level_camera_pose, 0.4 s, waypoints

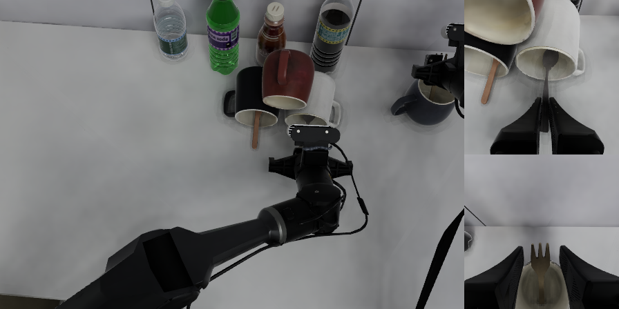R 386 834 543, 4 66 75, 100 1 -6, 45. L 138 911 402, 3 68 73, 100 0 -4, 8. Camera 948, 0 92 40, 100 0 0
R597708386504566575600501494045 L534728351503568573600500496008

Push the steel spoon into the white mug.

R597709387504566575600501494046 L534732358502569572600502495000
